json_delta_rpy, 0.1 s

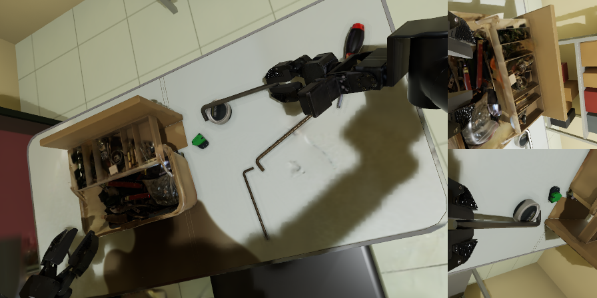R 505 -190 59, 37 79 -49, 80 -1 60, 13. L 271 324 195, 78 -24 -57, -29 -96 0, 44. Camera 230 -273 727, 22 34 -92, -23 -89 -38

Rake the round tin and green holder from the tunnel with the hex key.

{"right": {"position": {"x": -0.3, "y": 1.1, "z": 0.4}, "grip": 0.00}, "left": {"grip": 0.55}}
